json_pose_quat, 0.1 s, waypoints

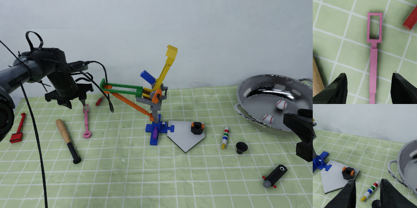R 234 -218 277, 87 27 -42, 30 -96 0, 20. L 499 320 91, 27 10 -96, 30 -95 -1, 39. Camera 13 14 547, 71 4 -70, 0 -100 -7
{"right": {"position": [0.234, -0.218, 0.277], "rotation": [0.082, -0.833, -0.126, -0.533], "gripper": 0.020}, "left": {"position": [0.499, 0.320, 0.091], "rotation": [0.028, -0.978, -0.150, -0.142], "gripper": 0.039}}

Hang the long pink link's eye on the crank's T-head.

{"right": {"position": [0.234, -0.217, 0.276], "rotation": [0.083, -0.836, -0.124, -0.529], "gripper": 0.021}, "left": {"position": [0.496, 0.318, 0.086], "rotation": [0.028, -0.980, -0.145, -0.133], "gripper": 0.041}}
